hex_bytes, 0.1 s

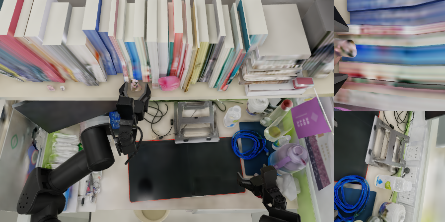R 341 1072 222, -21 60 77, 96 -3 28, 107. L -105 779 444, 9 12 99, 100 0 -9, 63. Camera 1295, 0 91 41, 100 0 0

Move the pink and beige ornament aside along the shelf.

8008008008008008000008058038008008008006BB
